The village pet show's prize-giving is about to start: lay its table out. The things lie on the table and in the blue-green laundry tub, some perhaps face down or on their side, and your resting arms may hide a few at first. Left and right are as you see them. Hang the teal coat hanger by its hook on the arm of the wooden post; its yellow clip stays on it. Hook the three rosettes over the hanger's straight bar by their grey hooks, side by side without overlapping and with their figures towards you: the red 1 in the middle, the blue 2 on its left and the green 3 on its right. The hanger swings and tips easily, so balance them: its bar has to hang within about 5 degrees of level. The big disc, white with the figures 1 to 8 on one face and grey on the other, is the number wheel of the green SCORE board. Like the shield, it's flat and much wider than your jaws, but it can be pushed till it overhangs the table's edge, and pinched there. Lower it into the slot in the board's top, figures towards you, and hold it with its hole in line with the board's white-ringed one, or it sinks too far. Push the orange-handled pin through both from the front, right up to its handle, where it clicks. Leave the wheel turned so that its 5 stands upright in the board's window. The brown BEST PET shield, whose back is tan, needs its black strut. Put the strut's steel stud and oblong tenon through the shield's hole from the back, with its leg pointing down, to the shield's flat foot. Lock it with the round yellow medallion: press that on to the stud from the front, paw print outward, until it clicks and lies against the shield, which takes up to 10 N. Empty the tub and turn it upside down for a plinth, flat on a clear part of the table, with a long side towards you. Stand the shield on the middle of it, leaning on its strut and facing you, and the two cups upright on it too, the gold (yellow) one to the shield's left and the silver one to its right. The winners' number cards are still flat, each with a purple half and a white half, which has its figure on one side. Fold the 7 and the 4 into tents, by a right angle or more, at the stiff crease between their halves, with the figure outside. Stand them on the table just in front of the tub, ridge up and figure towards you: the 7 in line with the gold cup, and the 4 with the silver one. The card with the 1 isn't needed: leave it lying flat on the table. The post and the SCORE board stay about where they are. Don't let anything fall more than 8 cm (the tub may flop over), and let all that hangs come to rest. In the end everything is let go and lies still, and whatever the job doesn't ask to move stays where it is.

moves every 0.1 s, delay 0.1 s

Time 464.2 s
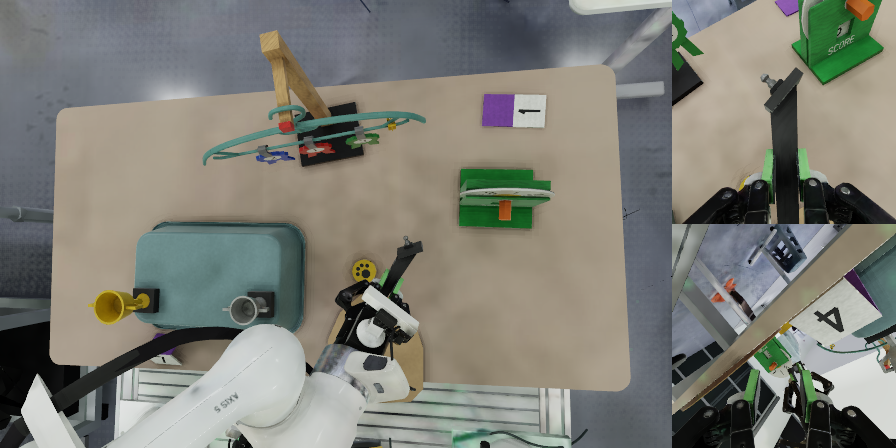C578 R441709183539529587441435548040e494608152 L488690240529569566586511451021e376594155

R503504497505504503500 L481482502507500499490
R503502498505504504500 L482487503506500499490
R505502498507506506500 L480485506508499499490
R506504496509508507500 L471476508511499499490
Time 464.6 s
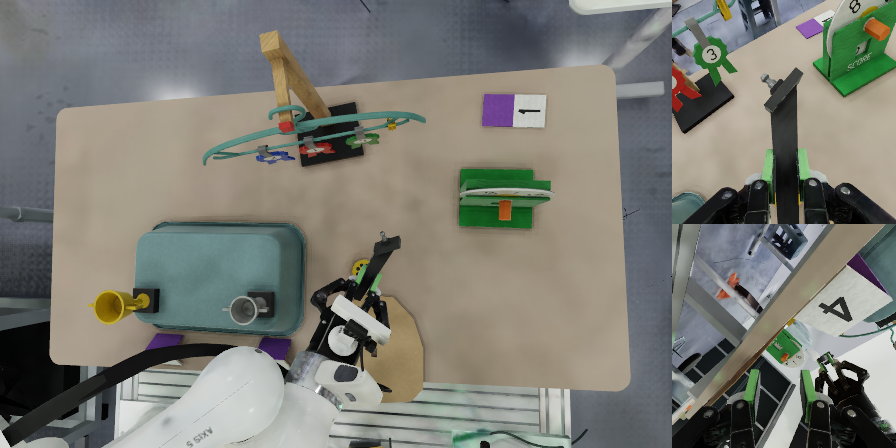C578 R443710182544525586450427546040e491611152 L479683242530560574587516453021e369591152

R503504497506504504500 L481482503507499499490
R503502497506504504500 L483486503507499499490
R505501497508505506500 L480484506509499500490
R506503496509507506500 L471475507511499499490
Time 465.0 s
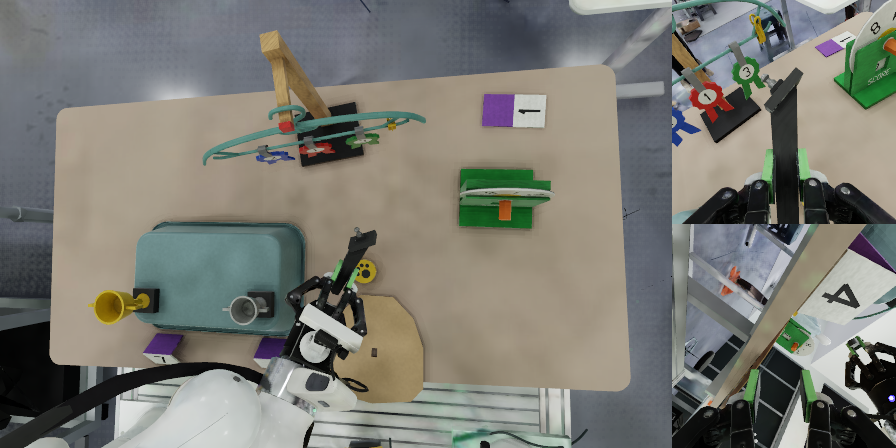C578 R446711180549520585462418542040e487614151 L469674245529549582588521457021e360588149

R503504497505504504500 L480484502506500499490
R503502497506504504500 L482487504506500499490
R505501497508505506500 L480484506509499500490
R506504496510506506500 L472475507511499499490
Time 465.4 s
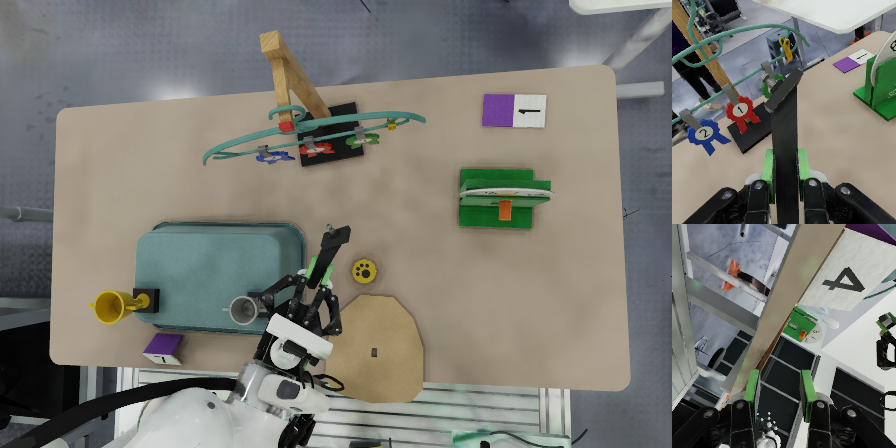C578 R448712179554516583471411536040e485617150 L461667247528539587588526460021e351586146

R503504497506504503500 L481483502506500499490
R503503497506504503500 L483486503506500499490
R504502497509505506500 L480484506509499500490
R506504496511506506500 L471476507512498499490
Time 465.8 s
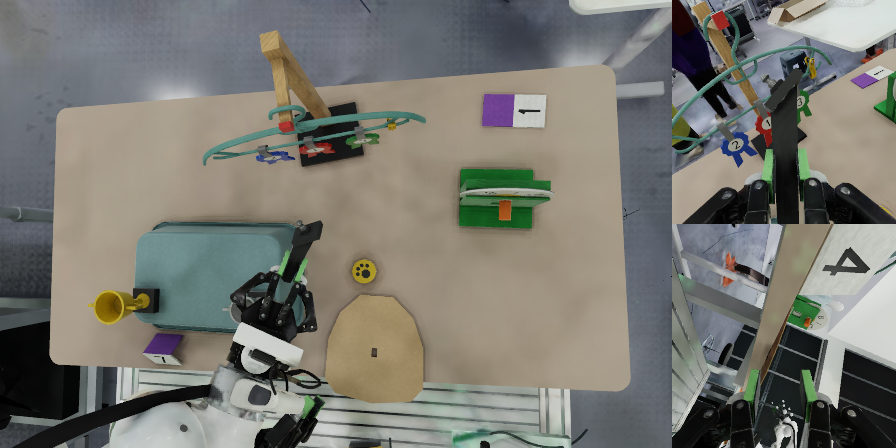C578 R450713178558512580480406528040e482620149 L452659250527529592588530464021e344585143

R503504497507503503500 L480484502507499499490
R503502497506503503500 L483485503506500499490
R504501497509504506500 L481482506508499500490
R506503496511505506500 L471475507511498499490
